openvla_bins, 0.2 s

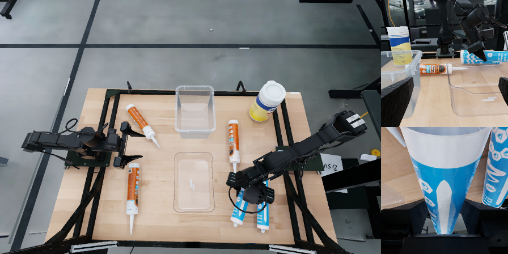R 223 293 802, -20 78 60, 92 37 -16, 46. L -199 77 771, 100 5 1, -4 93 -38, 80. Camera 920, 0 -40 -92

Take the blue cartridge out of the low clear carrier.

135 134 139 130 128 123 80 128 128 128 128 128 128 255
